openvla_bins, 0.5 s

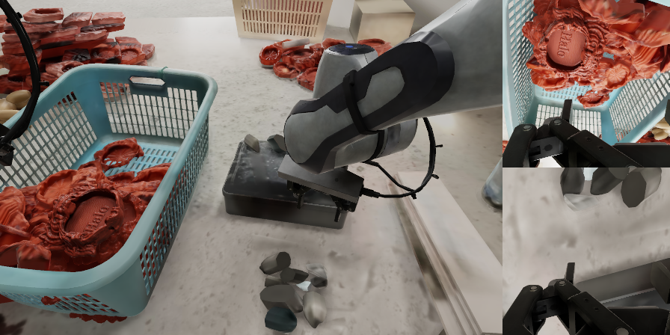R 139 91 722, 0 77 64, -89 -29 35, 75. L -348 -8 434, -3 35 94, -100 5 -5, 88. Camera 672, 0 -75 -66

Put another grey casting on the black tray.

128 159 118 128 128 128 216 128 128 128 128 128 128 255
